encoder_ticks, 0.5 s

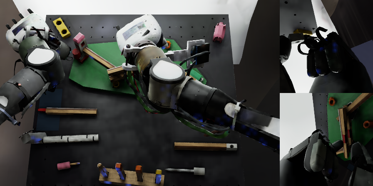R joints -9 -91 73 -62 -43 -4, 527 -22 98, -7 40 -92, -98 -22 -2, 18, tips 41 92 65, 42 48 70, 23 74 2, 36 73 -13, 47 71 -29. L joints 21 -83 96 67 57 -51, 613 190 52, 44 -46 -77, 65 75 -8, 22, tips 35 -95 76, 32 -45 78, 25 -73 17, 41 -70 5, 56 -67 -8. Camera 153 -24 854, 38 1 -93, -4 -100 -3
1940,1016,2883,1338,1564,2005,18,41,92,65,42,48,70,23,74,2,36,73,-13,47,71,-29,2290,1101,3135,2814,2695,1473,22,35,-95,76,32,-45,78,25,-73,17,41,-70,5,56,-67,-8

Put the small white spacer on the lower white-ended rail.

1906,1152,2720,1277,1534,2132,26,41,92,65,42,48,70,23,74,2,36,73,-13,47,71,-29,2246,1200,2931,2839,2740,1497,4,35,-96,76,32,-44,78,25,-73,17,41,-70,5,56,-67,-8
